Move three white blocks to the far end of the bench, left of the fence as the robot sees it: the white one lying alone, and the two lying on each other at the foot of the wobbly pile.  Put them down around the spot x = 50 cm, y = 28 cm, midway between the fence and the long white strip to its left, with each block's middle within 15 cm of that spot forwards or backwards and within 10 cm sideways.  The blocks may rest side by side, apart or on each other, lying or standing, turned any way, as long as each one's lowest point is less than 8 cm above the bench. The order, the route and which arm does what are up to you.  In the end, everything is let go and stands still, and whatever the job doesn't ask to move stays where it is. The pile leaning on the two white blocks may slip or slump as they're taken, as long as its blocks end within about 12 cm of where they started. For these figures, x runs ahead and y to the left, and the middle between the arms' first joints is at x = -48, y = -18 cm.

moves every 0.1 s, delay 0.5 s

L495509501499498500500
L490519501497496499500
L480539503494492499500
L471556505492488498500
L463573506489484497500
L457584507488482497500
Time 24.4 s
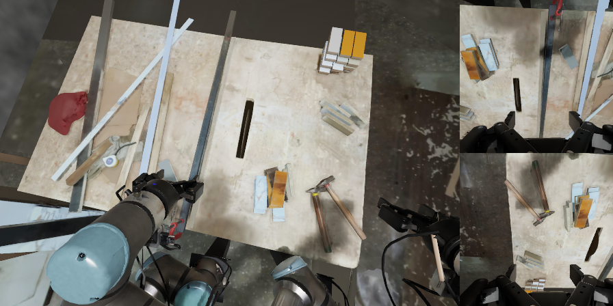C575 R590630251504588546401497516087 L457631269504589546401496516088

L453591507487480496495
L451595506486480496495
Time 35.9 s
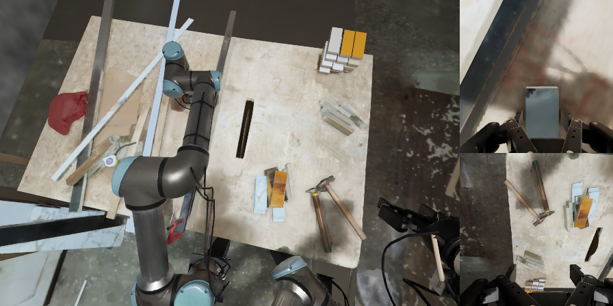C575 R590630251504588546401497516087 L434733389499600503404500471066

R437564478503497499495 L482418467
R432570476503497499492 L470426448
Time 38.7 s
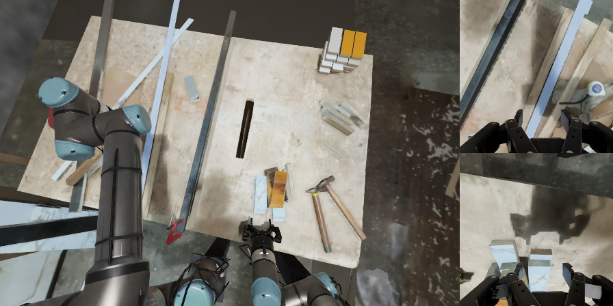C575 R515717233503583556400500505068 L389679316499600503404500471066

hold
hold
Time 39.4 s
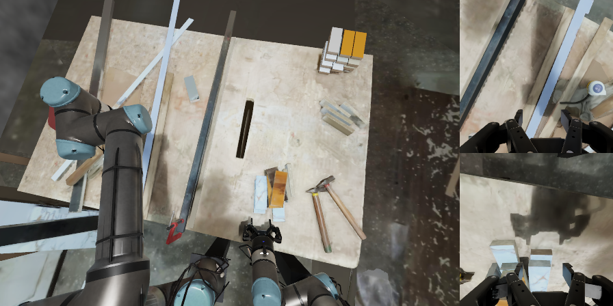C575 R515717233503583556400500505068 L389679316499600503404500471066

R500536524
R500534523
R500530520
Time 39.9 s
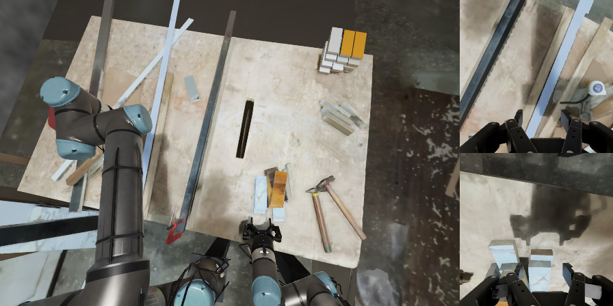C575 R515718235503583556400500505068 L389679316499600503404500471066

R500516510
R500510507
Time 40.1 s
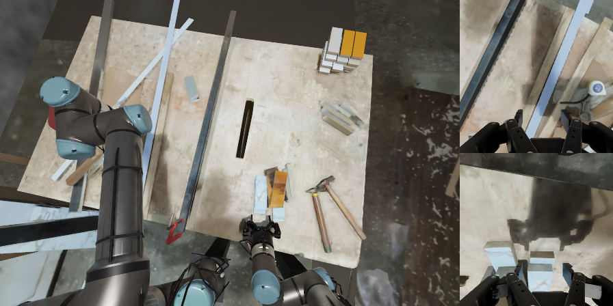C575 R515722237503583556400500505068 L389679316499600503404500471066

R500506504
R500503502
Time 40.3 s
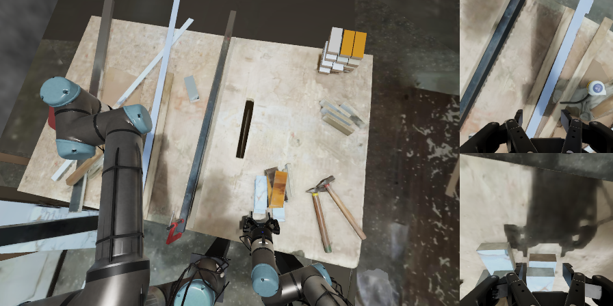C575 R515726240503583556400500505068 L389679316499600503404500471066

R500502501
hold
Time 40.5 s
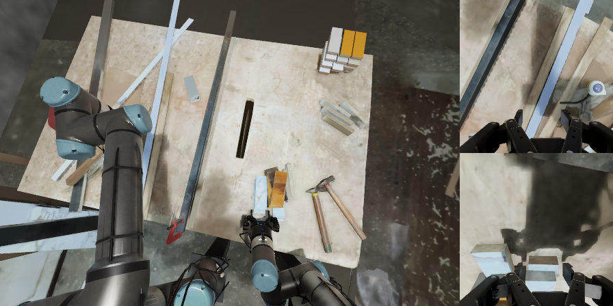C575 R515729242503583556400500505068 L389679316499600503404500471066

hold
hold
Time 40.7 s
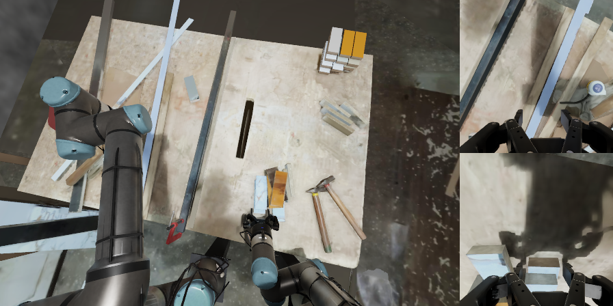C575 R515730242503583556400500505068 L389679316499600503404500471066

R499500500500500500460
R499499500500500500460
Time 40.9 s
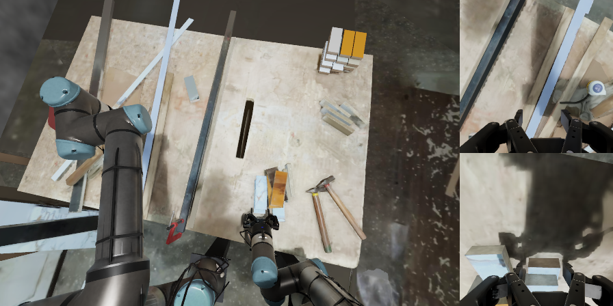C575 R515731243503583556400500505068 L389679316499600503404500471066

R500499500500500500460
hold
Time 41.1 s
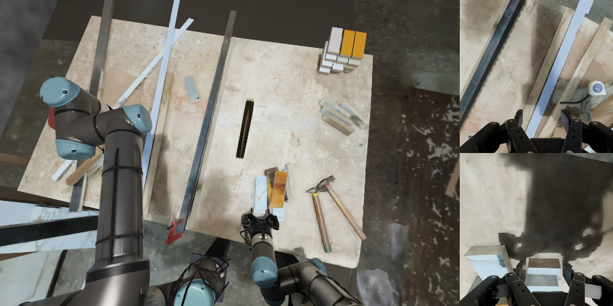C575 R515731243503583556400500505068 L389679316499600503404500471066

R494497504500500500460
R488496508500500500460
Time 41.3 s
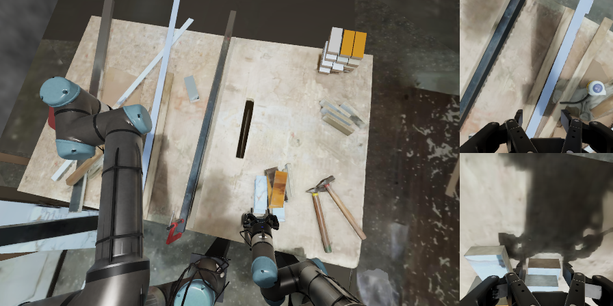C575 R515731243503583556400500505068 L389679316499600503404500471066

R480495514500500500460
R473495519500501500460
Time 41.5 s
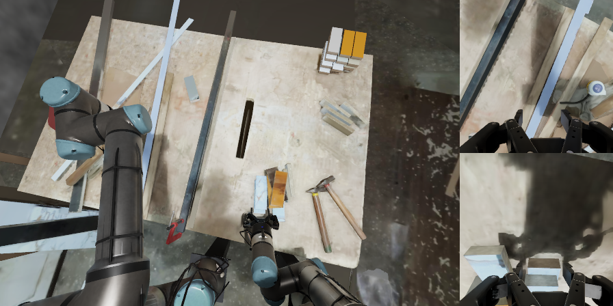C575 R515731243503583556400500505063 L389679316499600503404500471066

R470489520
R468482520
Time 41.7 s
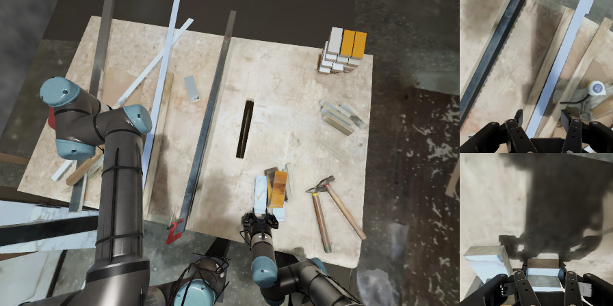C575 R515731243503583556400500505051 L389679316499600503404500471066

R472468515
R476457510
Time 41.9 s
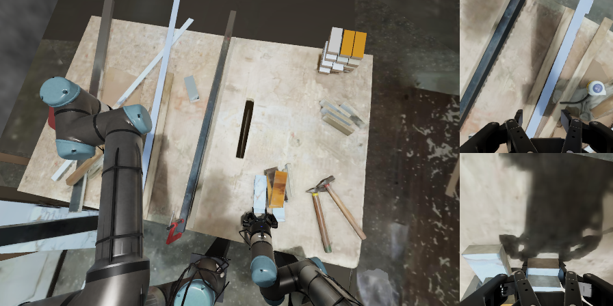C575 R514731244503583556400500505051 L389679316499600503404500471066

R482457506
R487460503
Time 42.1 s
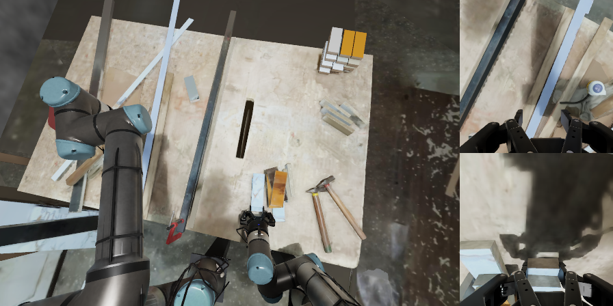C575 R511730246503583556400500505051 L389679316499600503404500471066

R492472501
R495482501
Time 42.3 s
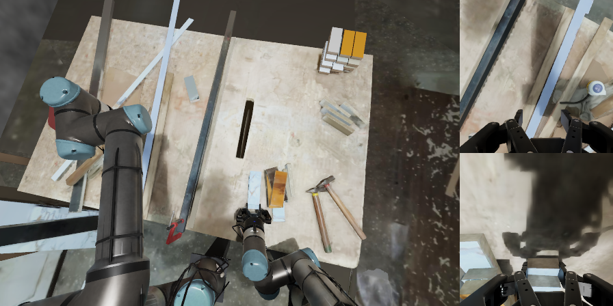C575 R507729248503583555400500506051 L389679316499600503404500471066

R498490500
R499495501
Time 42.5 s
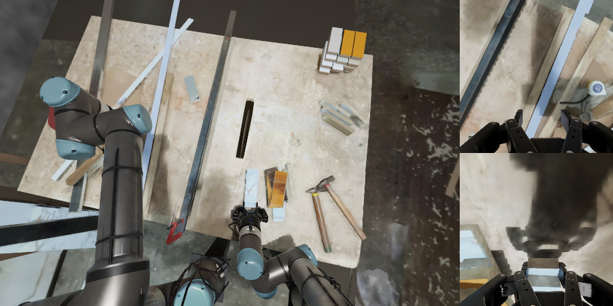C575 R504724250503583555400500506051 L389679316499600503404500471066

R500497501
hold
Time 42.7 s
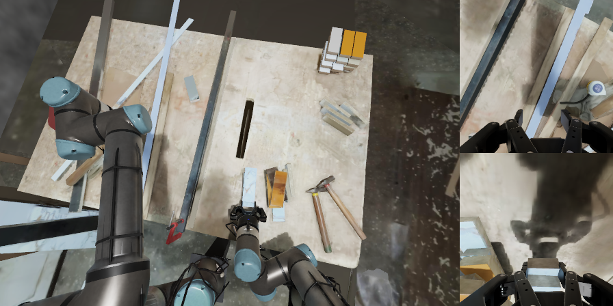C575 R502719250503583555400500506051 L389679316499600503404500471066

hold
hold
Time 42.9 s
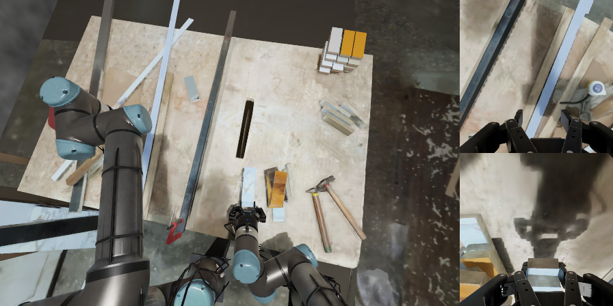C575 R502717250503583555400500506051 L389679316499600503404500471066

hold
hold
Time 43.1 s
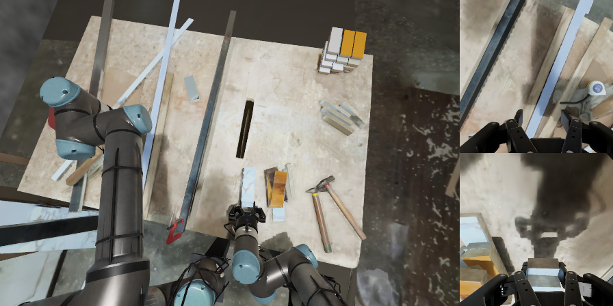C575 R502716250503583555400500506051 L389679316499600503404500471066

hold
R496491504
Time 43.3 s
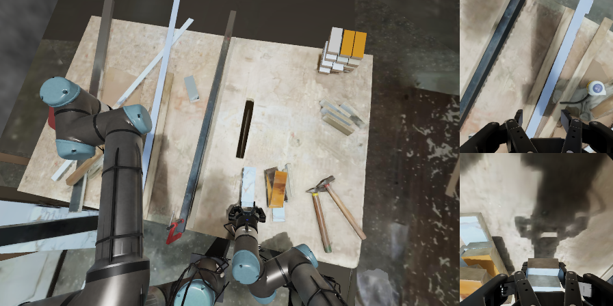C575 R501716250503583556400500506051 L389679316499600503404500471066

R491482509
R479468524500499500490
R469456538
R459460559500496500490
R453467575500494500490
R450480587500493500490
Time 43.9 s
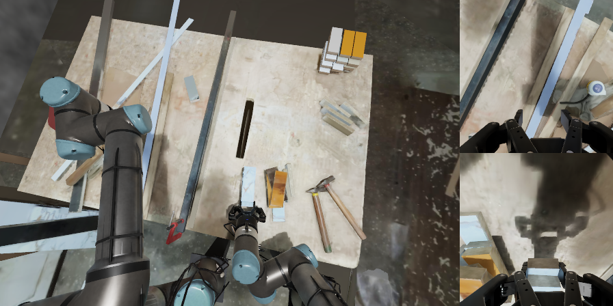C575 R501715251503583556400500506051 L389679316499600503404500471066

R449492594500492500490
R449500599500492500490
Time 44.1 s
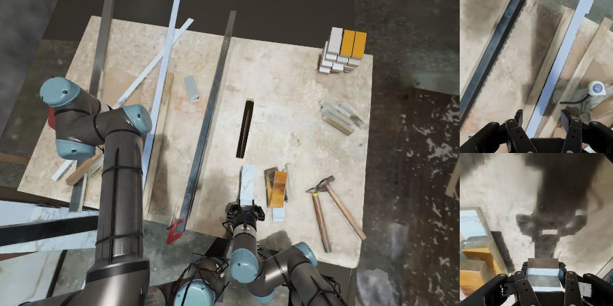C575 R500712253503583556400500506051 L389679316499600503404500471066

R449504601500492500490
R449507602500491500490
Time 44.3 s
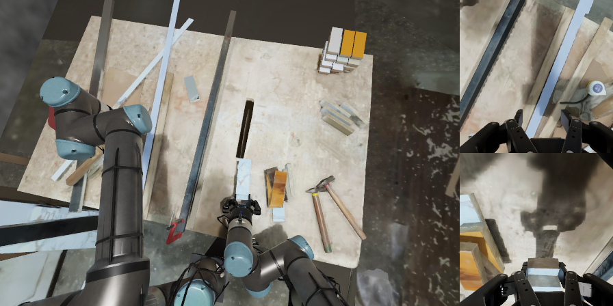C575 R495706259503583556400500505051 L389679316499600503404500471066

R449508602499491500490
R449508602499491500490
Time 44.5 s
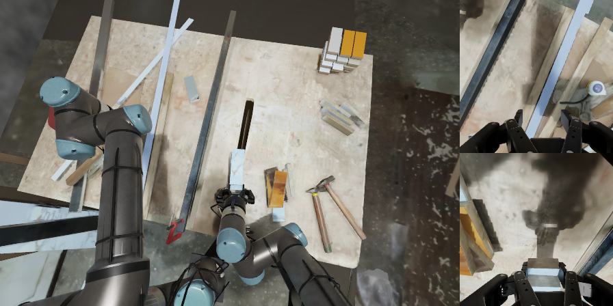C575 R489703270501583556400500502051 L389679316499600503404500471066

R450508603499491500490
R450508603500492500490
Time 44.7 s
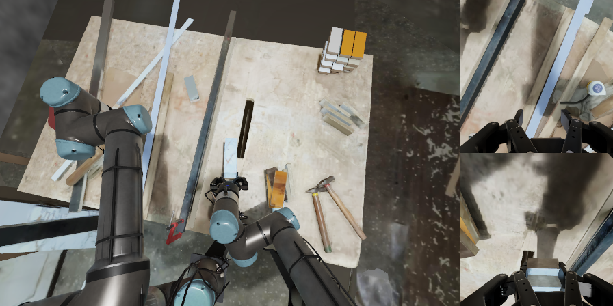C575 R483702281499583556400500499051 L389679316499600503404500471066

R450508603500492500490
R449509602500492500490
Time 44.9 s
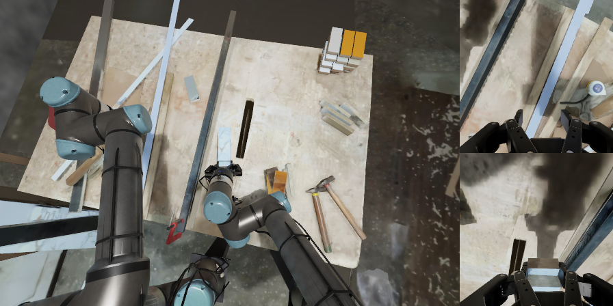C575 R477703294497583556400500495051 L389679316499600503404500471066

R449509602500491500490
R449509602499491500490
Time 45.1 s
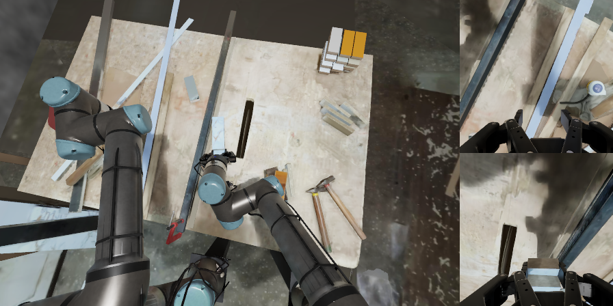C575 R471704306495583556400500491051 L389679316499600503404500471066

R449509602499491500490
R450510601499491500490
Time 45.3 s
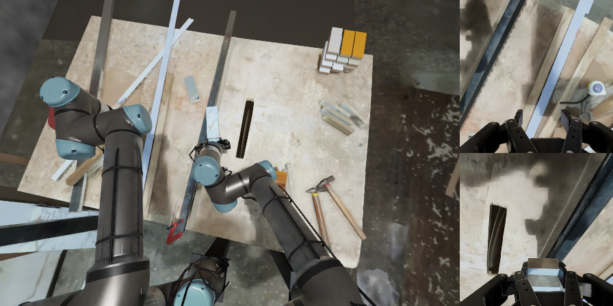C575 R465704319493583556401500488051 L389679316499600503404500471066

R450512601499491500490
R455522590500492500490
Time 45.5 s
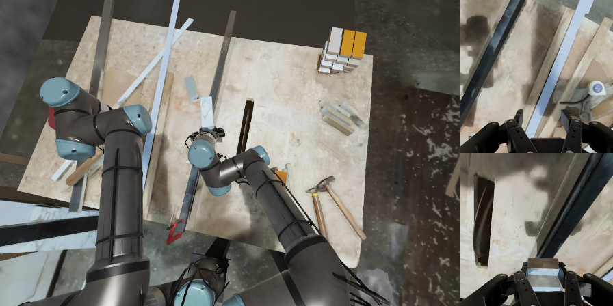C575 R459705331491583556401500485051 L389679316499600503404500471066

R460532580500493500490
R469543561500495500490
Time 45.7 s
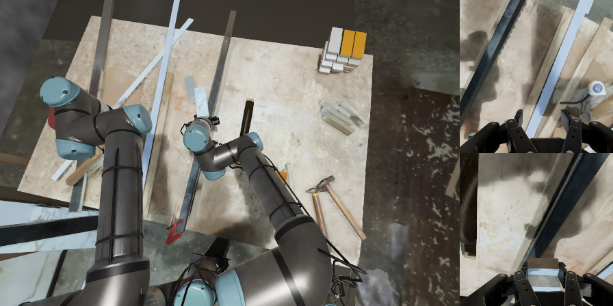C575 R453706344489583555402500481051 L389679316499600503404500471066

R476551546500497500490
R484548530
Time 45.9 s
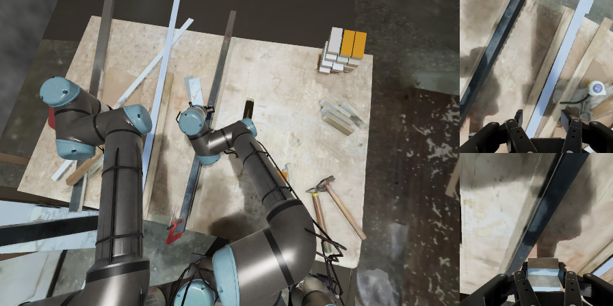C575 R447706357487583555403500477051 L389679316499600503404500471066

R490542518
R494533509
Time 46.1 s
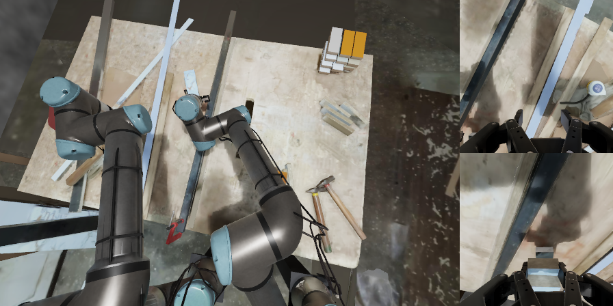C575 R442708368485583554403500474051 L389679316499600503404500471066

R497526504
R498518501
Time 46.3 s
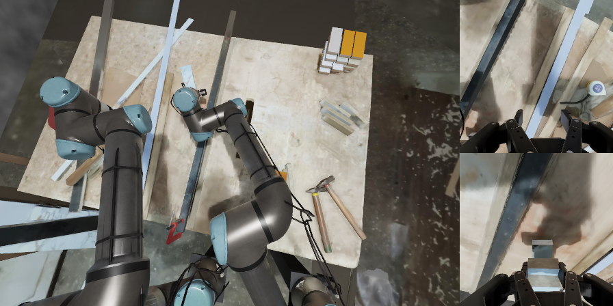C575 R438712377484583554404500472051 L389679316499600503404500471066

R498512500
R499508500
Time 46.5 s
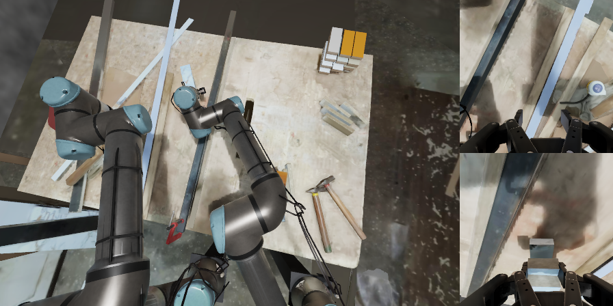C575 R436718381484583554404500471051 L389679316499600503404500471066

R499505499
R499505499
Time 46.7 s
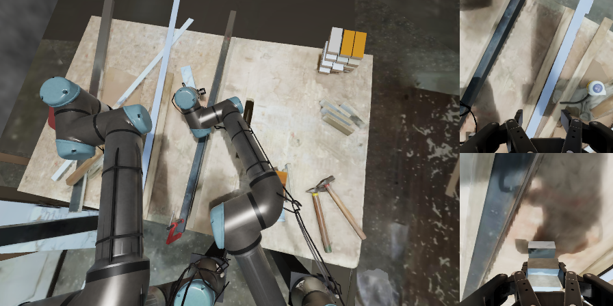C575 R435722383484583554404500471051 L389679316499600503404500471066

R499504499
R499504499
